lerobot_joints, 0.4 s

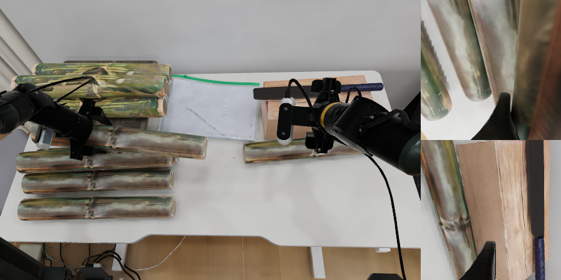R joints 28 86 -53 -34 29 -34, 363 -180 305, 61 0 -79, 79 -7 61, 85. L joints 13 102 -62 -26 47 -50, 354 324 212, 20 -29 -94, 97 -10 24, 67. Camera 0 1 855, 47 7 -88, 3 -100 -6
{"right_j1.pos": 28.1, "right_j2.pos": 86.3, "right_j3.pos": -52.8, "right_j4.pos": -34.1, "right_j5.pos": 29.3, "right_j6.pos": -33.6, "right_grip.pos": 85, "left_j1.pos": 13.2, "left_j2.pos": 101.8, "left_j3.pos": -61.6, "left_j4.pos": -26.1, "left_j5.pos": 47.0, "left_j6.pos": -50.5, "left_grip.pos": 67}

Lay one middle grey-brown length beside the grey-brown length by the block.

{"right_j1.pos": 52.9, "right_j2.pos": 95.4, "right_j3.pos": -64.7, "right_j4.pos": -46.6, "right_j5.pos": 50.8, "right_j6.pos": 1.3, "right_grip.pos": 87, "left_j1.pos": -8.4, "left_j2.pos": 108.3, "left_j3.pos": -79.1, "left_j4.pos": -19.5, "left_j5.pos": 52.5, "left_j6.pos": -71.7, "left_grip.pos": 45}
